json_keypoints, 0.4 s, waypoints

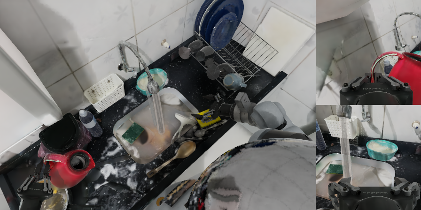R 294 -343 167, 78 22 -59, 26 -97 -1, 102. L 436 225 309, 76 -61 -22, -64 -69 -32, 11. Camera 85 62 985, 35 -30 -89, -66 -75 0
{"right": {"points": [200.1, -369.0, 237.9, 277.7, -284.2, 167.8, 309.5, -401.8, 166.7]}, "left": {"points": [344.4, 297.9, 335.8, 426.2, 214.5, 304.2, 446.2, 236.1, 314.3]}}

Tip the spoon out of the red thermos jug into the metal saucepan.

{"left": {"points": [327.9, 323.6, 341.6, 427.6, 261.8, 314.6, 437.1, 275.3, 326.0]}}
